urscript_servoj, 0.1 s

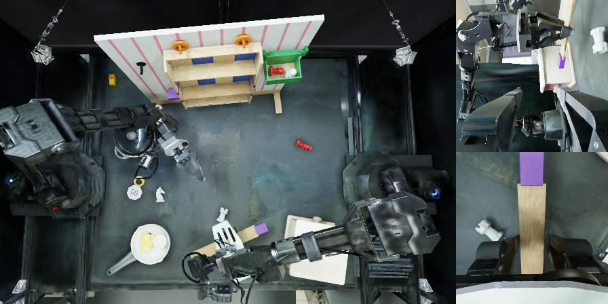R joints 19 28 -8 0 70 -3, -159 -27 65, 0 -3 -100, -92 -39 1, 33. L joints 36 27 32 -89 90 -121, 21 62 129, -83 -55 -1, 1 0 -100, 36. Camera 15 -2 855, 11 -1 -99, 0 -100 1
servoj([0.3367, 0.4956, -0.1444, 0.0070, 1.2249, -0.0559]) # right
rq_move(110) # right
servoj([0.6240, 0.4719, 0.5592, -1.5485, 1.5647, -2.1091]) # left
rq_move(97) # left

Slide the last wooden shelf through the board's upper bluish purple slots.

servoj([0.3166, 0.4670, -0.1721, 0.0138, 1.2526, -0.2615]) # right
rq_move(255) # right
servoj([0.6182, 0.4672, 0.5515, -1.5496, 1.5641, -2.1179]) # left
rq_move(98) # left
